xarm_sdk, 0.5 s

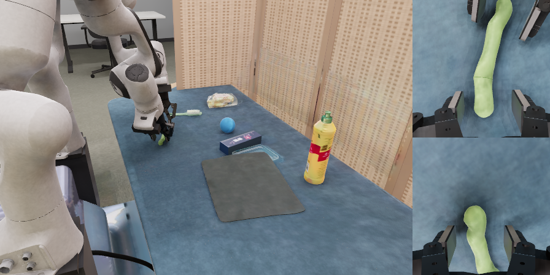R 346 171 23, 22 38 -90, -87 50 0, 44. L 373 259 25, -3 -42 -91, -100 10 -1, 44. Camera 184 -825 573, 29 83 -48, 94 -33 0
right.set_servo_cartesian([345.7, 170.8, 22.9, -179.8, 25.8, -119.9])
right.set_gripper_position(442)
left.set_servo_cartesian([372.8, 259.3, 25.4, -179.3, -24.9, -95.8])
left.set_gripper_position(441)

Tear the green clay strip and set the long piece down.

right.set_servo_cartesian([344.2, 168.6, 23.5, -179.8, 25.7, -120.0])
right.set_gripper_position(444)
left.set_servo_cartesian([369.9, 259.2, 25.5, -179.6, -25.1, -95.5])
left.set_gripper_position(442)
